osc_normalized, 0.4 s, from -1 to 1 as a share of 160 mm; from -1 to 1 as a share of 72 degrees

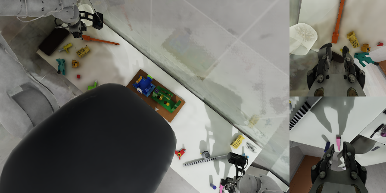R 225 -443 43, -14 -3 -99, 41 -91 -3, 25. L 317 503 72, -2 3 -100, -73 -69 -1, 30. Camera 156 -38 994, 14 12 -98, 65 -76 0

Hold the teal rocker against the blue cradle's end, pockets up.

[0.000, 0.000, 0.000, 0.000, 0.000, 0.000, 0.56, -0.358, -0.020, 0.152, -0.002, -0.017, 0.450, 0.60]
